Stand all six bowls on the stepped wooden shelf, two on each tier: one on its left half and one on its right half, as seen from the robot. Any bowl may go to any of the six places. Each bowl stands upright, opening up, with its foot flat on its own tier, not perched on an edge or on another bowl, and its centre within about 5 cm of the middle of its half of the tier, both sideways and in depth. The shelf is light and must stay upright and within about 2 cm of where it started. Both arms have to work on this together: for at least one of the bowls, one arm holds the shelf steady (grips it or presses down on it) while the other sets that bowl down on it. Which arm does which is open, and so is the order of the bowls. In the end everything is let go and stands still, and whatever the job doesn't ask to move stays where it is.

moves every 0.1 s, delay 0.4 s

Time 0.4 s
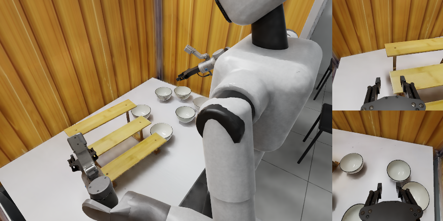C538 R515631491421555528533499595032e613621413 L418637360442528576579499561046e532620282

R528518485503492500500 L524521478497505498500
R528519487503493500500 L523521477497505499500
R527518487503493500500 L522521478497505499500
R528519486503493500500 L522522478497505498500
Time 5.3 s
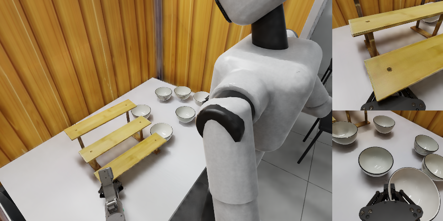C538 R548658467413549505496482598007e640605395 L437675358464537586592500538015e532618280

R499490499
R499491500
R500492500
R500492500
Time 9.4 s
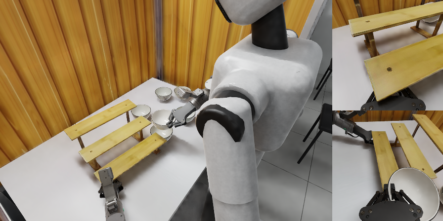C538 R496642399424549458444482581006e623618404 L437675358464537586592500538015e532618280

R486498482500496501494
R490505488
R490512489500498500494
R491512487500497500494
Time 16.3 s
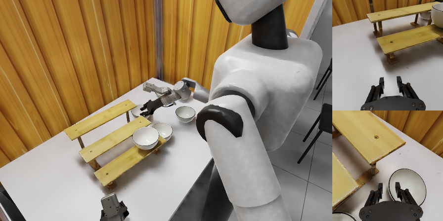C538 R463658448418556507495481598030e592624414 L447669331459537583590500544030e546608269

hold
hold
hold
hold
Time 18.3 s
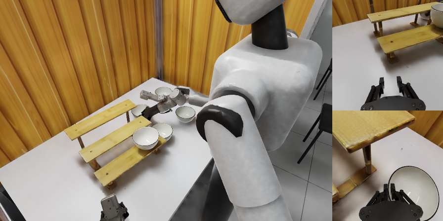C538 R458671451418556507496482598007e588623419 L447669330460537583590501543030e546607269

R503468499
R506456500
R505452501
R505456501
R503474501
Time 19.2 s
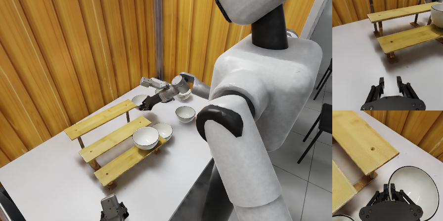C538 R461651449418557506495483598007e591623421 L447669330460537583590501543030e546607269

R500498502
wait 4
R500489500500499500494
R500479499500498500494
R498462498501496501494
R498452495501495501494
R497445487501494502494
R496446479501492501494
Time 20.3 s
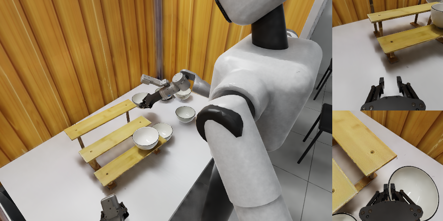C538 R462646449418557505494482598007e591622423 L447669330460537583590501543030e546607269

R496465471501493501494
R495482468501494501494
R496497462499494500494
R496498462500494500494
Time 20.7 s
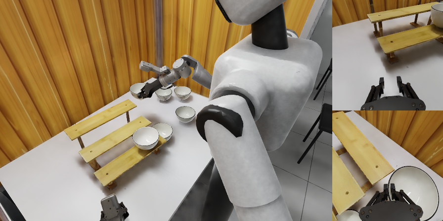C538 R461627445418557498486483597007e588620429 L447669330460537583590501543030e546607269

R497500462500494500494
R497501461500494500494e495505486
R497501462500494500494e494505485
R497501460499493500494
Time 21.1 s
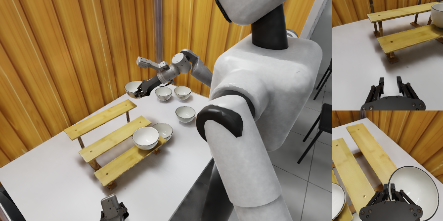C538 R460622431418556492479482596007e585620430 L447669330460537583590501543030e546607269

R497501461499493500494
R498501461499493500494
R497500461500494500494
R497500462500494500494
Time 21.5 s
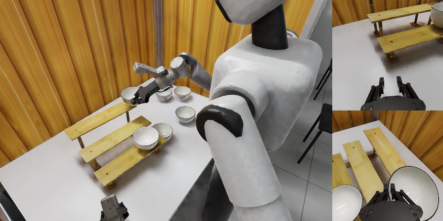C538 R458622417419556486471481594007e583621426 L447669330460537583590501543030e546607269

R497499461500493500494
R497500463500493500494
R497500463500494500494
R496500463500494500494
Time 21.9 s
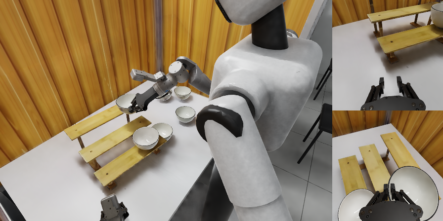C538 R457622404420556479464482591007e581621423 L447669330460537583590501543030e546607269

R497501461500493500494
R497501462500494500494
R497500462500494500494
R497500462500494500494
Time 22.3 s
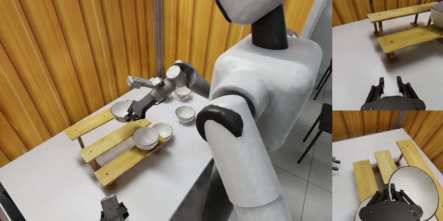C538 R456622387423556471455482587007e577621420 L447669330460537583590501543030e546607269

R497500463500494500494
R497500462500494500494
R497506465500494500494
R497512466500495500494
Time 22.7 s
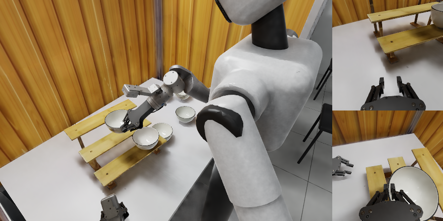C538 R455622375425556466448482584007e573621416 L447669330460537583590501543030e546607269

R498524475500495500494
R500531480500495500494e505501502
R501537488500496499494e506501507
R501536492501495500494
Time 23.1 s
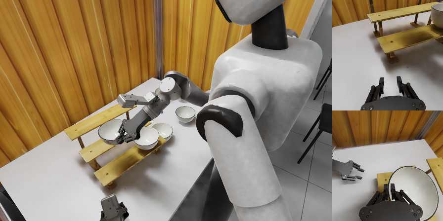C538 R454623361428556460442482579007e569621412 L447669330460537583590501543030e546607269

R501523496
R502520496
R501519496500498500494
R502521496e499498510
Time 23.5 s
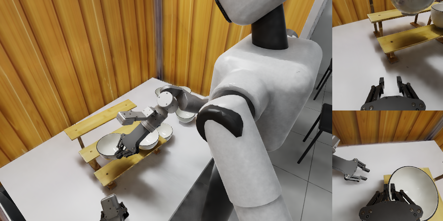C538 R453636354430556455436481575007e571621412 L447669330460537583590501543030e546607269

R502517497500498499494e498497512
R501513499
R500510498
R500509498
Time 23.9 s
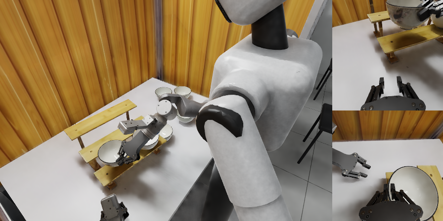C538 R453644353431556453435482574007e572622413 L447669330460537583590501543030e546607269

R501508497
R501508497e498498508
R501508497e497497510
R501508500
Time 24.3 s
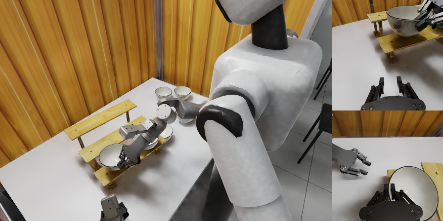C538 R453648353432556453434481573007e571621416 L447669330460537583590501543030e546607269

R501504498
R501502498
R501501498
R501501498
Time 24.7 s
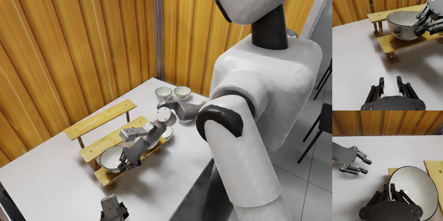C538 R453651353432556453434481573007e571621417 L447669330460537583590501543030e546607269

R501501498
R501501498
hold
hold
hold
R500501499499499500524
R500501499499499500524
R500501501500500500519
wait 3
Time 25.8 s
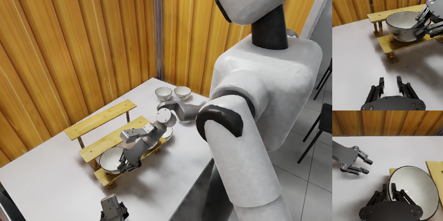C538 R453651352433556452433482572026e571621417 L447669330460537583590501543030e546607269

hold
R503490503 L507497499
R506480505 L514494498500501499500
R508473513500501500500 L519492499
R509471519500503500500 L520492499499502499500
R507473519499503501500 L519493500
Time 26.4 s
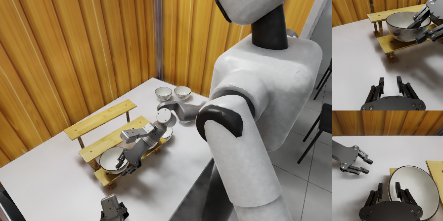C538 R454651352433556452433482572030e572621418 L447668330460537583590501543030e547607269

R506481523498504501500e509498516 L520492502499502499500
R505488532498505501500e513498516 L524491504499502498500
R503491533500505501500 L523492504499502498500
R506494531499506500500 L523492507500503498500
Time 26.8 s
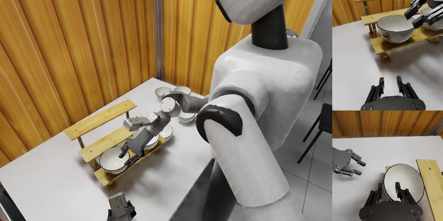C538 R458640359431556454435482574030e575620422 L455665330462538584591500541030e553602268

R509499532498507500500 L525491511500504498500
R509501532498507500500 L524492512499503498500
R511502531498507501500 L523492514499503498500
R513501532498507501500 L523492517499504498500
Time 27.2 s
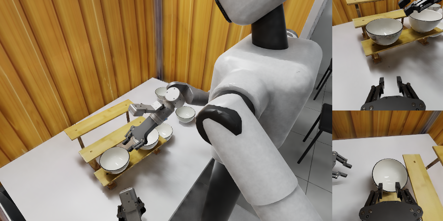C538 R460636371428555458441483579030e580620427 L464661332466540585592498538030e559597267

R513503530498507500500 L521493517499503498500e506485493
R513502530498508501500 L520493519500503498500e503486492
R515503531497508501500 L522494522499505498500
R515504529497507500500 L519494521499504498500
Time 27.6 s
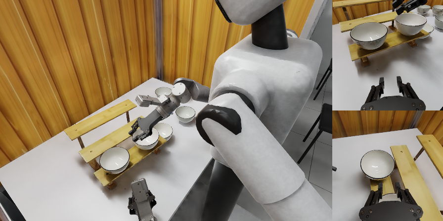C538 R464637384423553464450485585030e590620429 L474658338471542586594496533030e563593267

R514504530498508500500 L517493522500503498500
R515504532498509501500 L517494524500504498500
R515504529497508500500 L515494524500504498500e495496493
R515505529497509500500 L514495524499504498500e493498492
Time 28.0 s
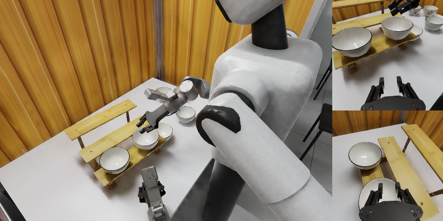C538 R470638396419551471459487590030e601619429 L481655346476543587596494529030e565589265

R515504532498510501500 L516496526499505498500
R516505529498509500500 L514495525500504498500
R516505529497508500500 L512494527500504499500
R516504531497509501500 L512495529500504499500
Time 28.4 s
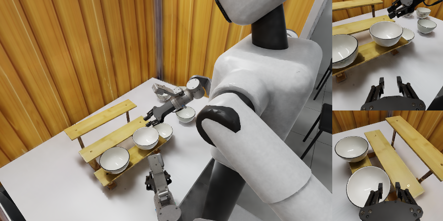C538 R475639407416550478469489595030e609618428 L487653354481545587596492525030e565588265

R516505530498509501500e518497485 L510494527500504498500
R516505528498509500500e517497483 L509495527500504498500
R517505530497510500500 L509494529500504499500
R515503529497509501500 L509495528500504499500
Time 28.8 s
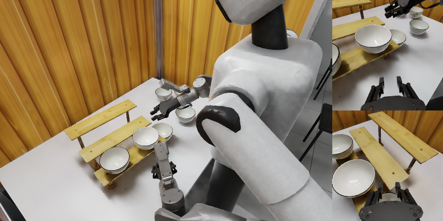C538 R482641421413548489484493598030e619616424 L493652365488547588598489519030e563590265

R516504529497510501500 L509495528500504499500
R517505532497511501500 L509495529500503499500
R516505528497509500500 L509495528501503499500
R516506529498509500500 L509495529501503499500
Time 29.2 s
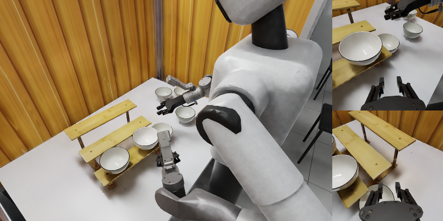C538 R488642433412548498496496600030e625614419 L497651375494548588598486514030e560596267

R517505532498510501500 L508496529500503499500
R516506529497510501500 L508496528500503499500
R516506529497510500500 L508497528500503499500
R517506531497510500500 L508498529500503499500
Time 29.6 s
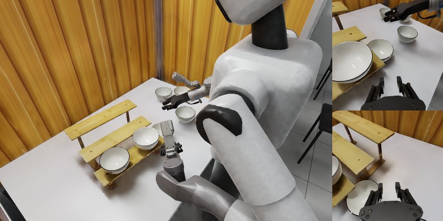C538 R493643443412547508508499600030e629613415 L501650385498548587598485511030e557602270

R516505530498509501500 L507497528500503499500e484517514
R516505530498509501500 L507497528e484516514
R518505532497510501500 L508498529
R517505530498509501500 L508499528500501499500
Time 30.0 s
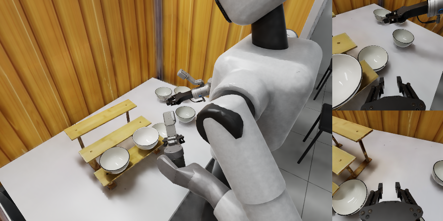C538 R501646457414547519523503597030e631612411 L505649397503549587598483506030e552610276

R516505530498509500500 L508498528
R517505531497510500500e494505491 L507499530
R516504530498509501500e493505491 L507499528e486512517
R515504530498508501500 L506500528e483512516
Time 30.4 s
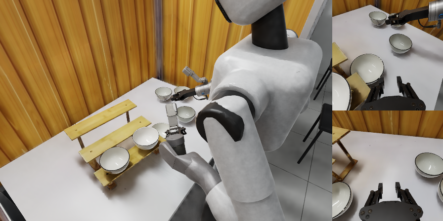C538 R507647469416546529535506593030e632612408 L508648408505550587598482505030e548616283

R516504532498509501500 L505501529
R515504530498508501500 L506500528
R516504530497508501500 L504501528
R517504532497508501500 L503503530e483509522
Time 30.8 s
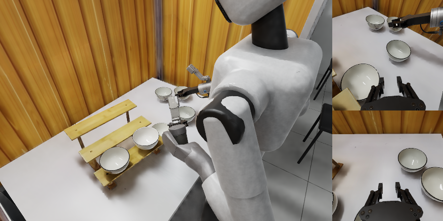C538 R514649481420547537546509588030e630614406 L510648419505550587598481505030e545620292

R515504530498508501500 L502503528e479509519
R515504530498508500500 L500505527
R516504531498508501500 L498507529
R515503530499507501500 L497506528
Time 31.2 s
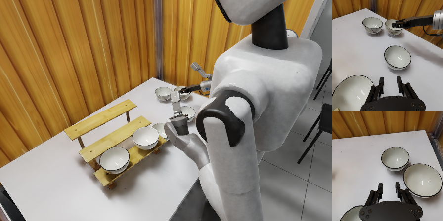C538 R521651493424547544556513582030e628615407 L512649431505549587598480505030e541624301

R515503530499506501500 L496507526e478504518
R516502533499506501500 L496509526e474504517
R515502531499506500500 L495510522
R511503526499505500500e489504508 L497509519
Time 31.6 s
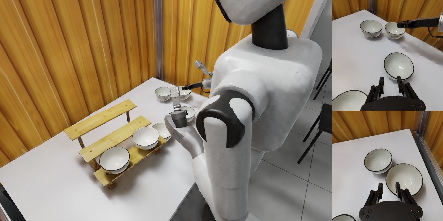C538 R527653505429548551564515575030e625616409 L512651442505549587598481505030e535626310

R508504522499504501500e489504507 L498508517
R506504518499504501500 L498507514e480501508
R505503515 L498506511e477501505
R503500509 L497505505
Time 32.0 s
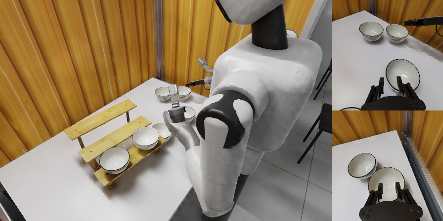C538 R532654515432549555569516571030e623617413 L511654450505549587598481505030e529627316

R501502507 L499505504
R499505506499501501500 L499505504
R499505505 L500505504e485500501
R498505503 L500504504e482500500
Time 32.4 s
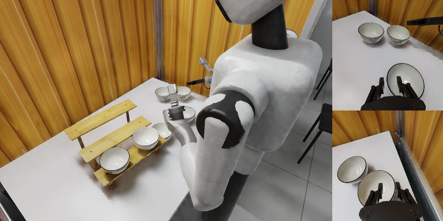C538 R535656522435549557572517567030e620618415 L510656455505549587598481505030e524627320

R498505503 L498506503
R498505504 L499505503
R498504504 L499505503
R499502502 L500502503e490499501
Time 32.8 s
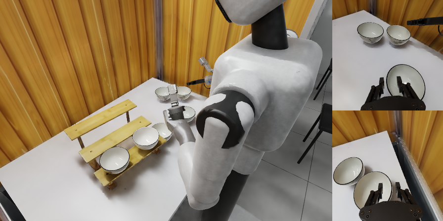C538 R535658524435549558572518567030e619618417 L511658457505549587598481505030e521627321

Le490499500
L498501500
L498502499
L498502499
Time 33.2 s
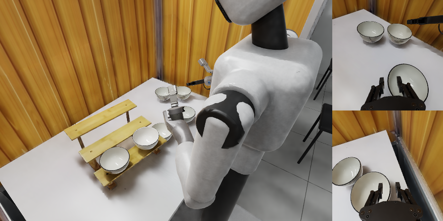C538 R535660525435549558572518566030e619618418 L511659458506549587598480505030e519627321

hold
hold
hold
hold
